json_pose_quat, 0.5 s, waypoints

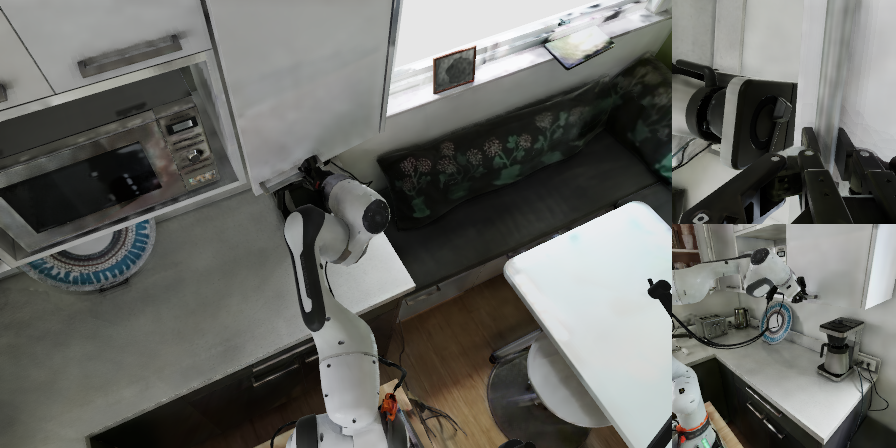R 578 -169 536, 86 10 -50, 49 11 86, 17. Camera -164 77 1529, 48 -22 -85, -41 -91 0
{"arm": {"position": [0.578, -0.169, 0.536], "rotation": [0.340, 0.559, 0.662, 0.366], "gripper": 0.017}}

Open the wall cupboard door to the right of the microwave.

{"arm": {"position": [0.453, -0.254, 0.536], "rotation": [0.370, 0.424, 0.737, 0.374], "gripper": 0.000}}
